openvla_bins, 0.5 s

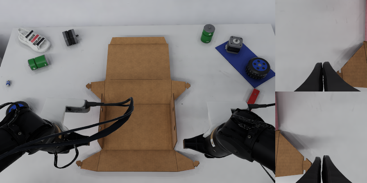R 176 141 611, 3 33 94, 100 0 -3, 0. L -180 135 622, 2 32 95, 100 1 -2, 0. Camera 706, -2 -49 -87

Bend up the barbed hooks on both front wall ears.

133 137 134 125 127 128 0 123 136 134 126 129 128 0
